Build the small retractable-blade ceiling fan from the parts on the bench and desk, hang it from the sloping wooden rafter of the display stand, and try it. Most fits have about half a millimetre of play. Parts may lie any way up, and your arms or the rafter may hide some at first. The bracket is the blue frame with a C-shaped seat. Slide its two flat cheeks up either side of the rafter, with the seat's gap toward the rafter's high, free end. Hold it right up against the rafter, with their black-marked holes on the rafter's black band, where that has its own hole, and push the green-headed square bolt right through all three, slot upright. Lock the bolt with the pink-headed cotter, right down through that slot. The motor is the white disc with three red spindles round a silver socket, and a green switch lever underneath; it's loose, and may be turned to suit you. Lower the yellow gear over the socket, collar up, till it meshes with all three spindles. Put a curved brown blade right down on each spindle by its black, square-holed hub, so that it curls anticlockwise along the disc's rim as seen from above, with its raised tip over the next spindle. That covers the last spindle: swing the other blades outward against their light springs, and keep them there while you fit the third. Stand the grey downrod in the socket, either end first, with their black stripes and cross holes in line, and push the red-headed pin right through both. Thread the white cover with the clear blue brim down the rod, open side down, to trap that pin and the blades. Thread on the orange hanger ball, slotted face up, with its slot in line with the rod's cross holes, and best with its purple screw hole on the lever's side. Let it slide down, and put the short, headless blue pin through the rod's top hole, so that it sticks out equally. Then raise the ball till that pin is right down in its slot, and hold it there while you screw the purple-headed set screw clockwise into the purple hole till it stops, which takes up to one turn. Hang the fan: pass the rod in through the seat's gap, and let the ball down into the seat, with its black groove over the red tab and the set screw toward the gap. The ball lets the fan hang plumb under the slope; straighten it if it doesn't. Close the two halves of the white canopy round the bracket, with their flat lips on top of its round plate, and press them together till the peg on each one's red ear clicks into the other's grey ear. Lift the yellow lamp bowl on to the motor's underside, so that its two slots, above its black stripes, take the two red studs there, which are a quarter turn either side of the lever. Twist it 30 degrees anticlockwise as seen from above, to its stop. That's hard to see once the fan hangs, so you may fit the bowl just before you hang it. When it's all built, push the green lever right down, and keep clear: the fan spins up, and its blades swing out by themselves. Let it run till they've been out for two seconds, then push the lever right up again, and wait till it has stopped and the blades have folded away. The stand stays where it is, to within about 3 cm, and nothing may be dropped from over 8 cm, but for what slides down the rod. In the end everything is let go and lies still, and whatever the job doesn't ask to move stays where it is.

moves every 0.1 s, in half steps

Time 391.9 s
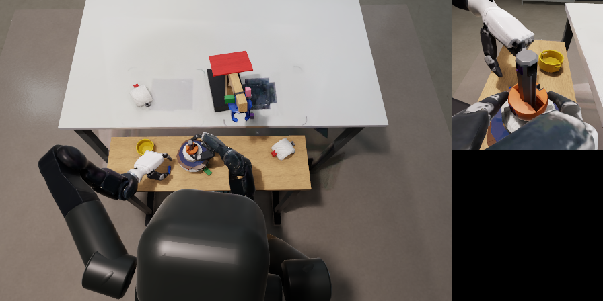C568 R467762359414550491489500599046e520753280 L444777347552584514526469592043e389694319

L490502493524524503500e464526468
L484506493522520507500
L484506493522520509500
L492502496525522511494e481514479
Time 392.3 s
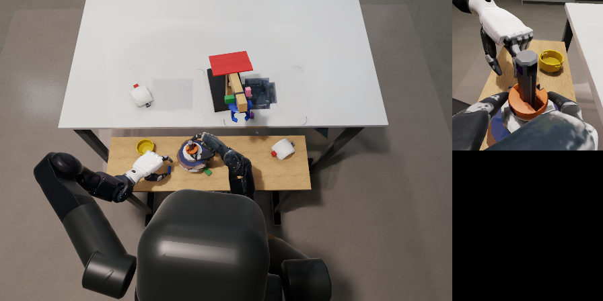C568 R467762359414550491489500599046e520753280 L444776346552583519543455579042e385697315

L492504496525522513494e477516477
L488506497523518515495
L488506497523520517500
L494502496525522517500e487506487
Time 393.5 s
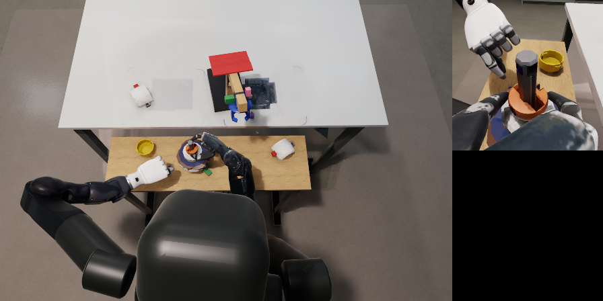C568 R467762359414550491489500599046e520753280 L444777343533582546586454521028e373706300

L492510494525508521500
L493510490523508521500
L493512488523506521500
L495510490525506521500e490536458
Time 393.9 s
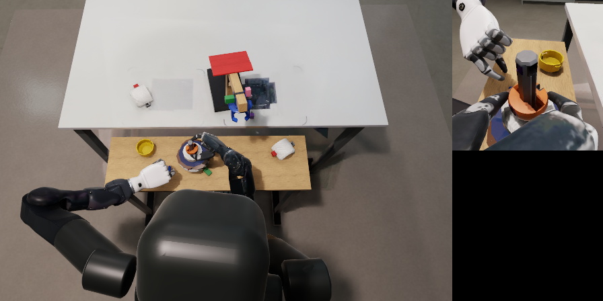C568 R467762359414550491489500599046e520753280 L444778343524576560594466505028e371711293

L495512490525504519500
L497518484523500521500
L499518486525500521500
L505516488525498519500
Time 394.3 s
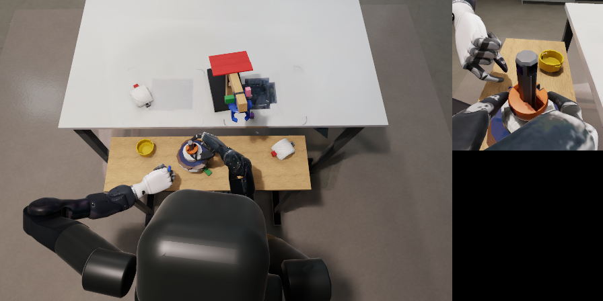C568 R467762359414550491489500599046e520753280 L443780342513566574598483497028e370717287

L503518486525494519500
L505520484523492519500
L505526484523490519500
L506526492513492511500e516552457
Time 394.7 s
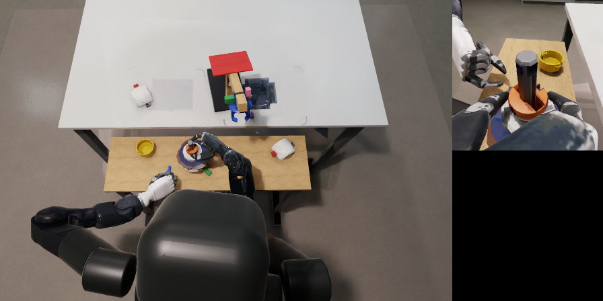C568 R467762359414550491489500599046e520753280 L443783341501552586600498500028e372725282

L508526498e514546459
L500524500500496500500
L498522498
L500518502502498502500
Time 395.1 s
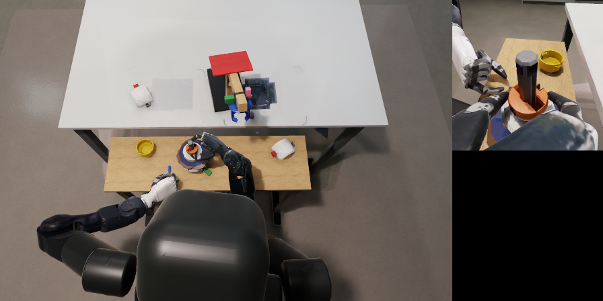C568 R467762359414550491489500599046e520753280 L443787341499551586600500501028e375731278

L502514508e512530471
L502512508e514534465
L500514500
L500512492
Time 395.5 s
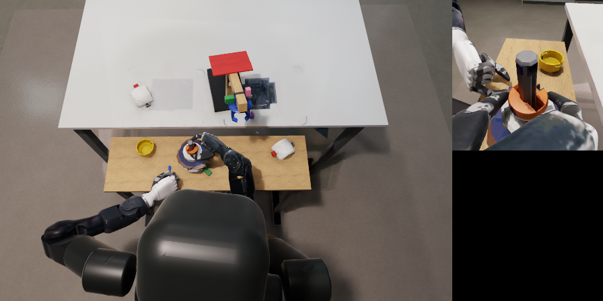C568 R467762359414550491489500599046e520753280 L443789343498550587600500502028e376734274

L502504496
hold
hold
L500504504
L500510508
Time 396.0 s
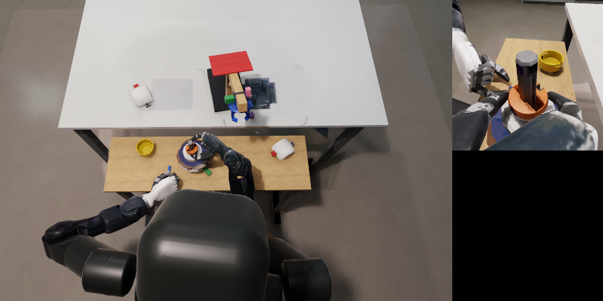C568 R467762359414550491489500599046e520753280 L443790343498550586600500502028e377735274

L498508508
L501506510502500502500e513522477
L501504514e515526473
L498510506
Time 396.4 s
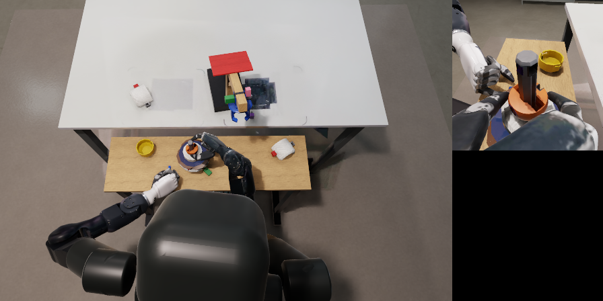C568 R467762359414550491489500599046e520753280 L443790346498549587600501502028e379738272

L500514500
L500508504
L500504508e511516485
L501502510e513518483
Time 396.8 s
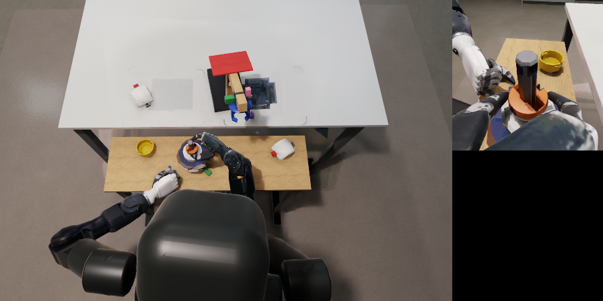C568 R467762359414550491489500599046e520753280 L443791347498549587600501501028e380740270

L500506504
L500506498
L500502498
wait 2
L500502498
L500506498
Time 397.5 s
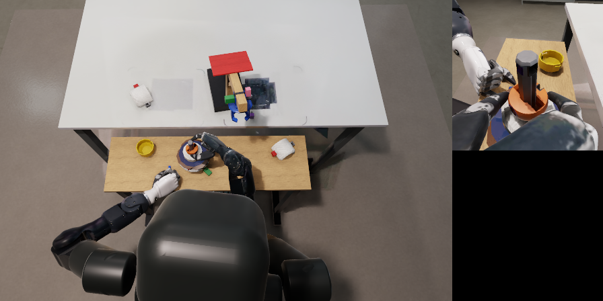C568 R467762359414550491489500599046e520753280 L443792347498550587600501502028e381741269

L500504498
hold
hold
hold
L500502500500500500475
